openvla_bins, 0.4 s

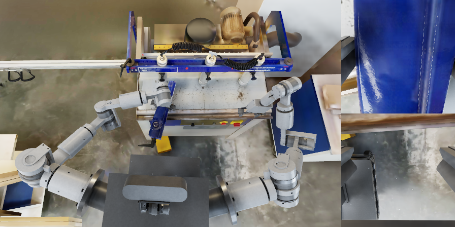R 445 10 1209, -3 30 95, 100 6 1, 74. L -46 -33 1317, -2 28 96, 96 26 -6, 74. Camera 1279, 2 -31 -95

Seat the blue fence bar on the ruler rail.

128 128 128 128 128 128 255 142 130 137 128 124 114 114
